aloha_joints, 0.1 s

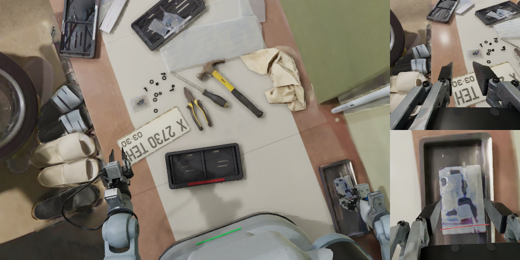R joints -127 65 55 88 27 -15 -21, -8 -513 40, 33 -4 -94, -12 -99 0, 66. L joints 92 -67 -24 -116 -22 28 -9, 423 218 222, 80 -10 -59, -13 -99 0, 31. Camera 279 -23 1435, 10 -2 -99, -35 -94 -1
[1.597, -1.175, -0.423, -2.017, -0.376, 0.491, -0.157, 0.31, -2.223, 1.126, 0.967, 1.539, 0.478, -0.260, -0.359, 0.65]

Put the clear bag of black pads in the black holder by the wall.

[1.596, -1.172, -0.420, -2.018, -0.377, 0.489, -0.158, 0.29, -2.201, 1.126, 0.953, 1.515, 0.471, -0.250, -0.357, 0.58]
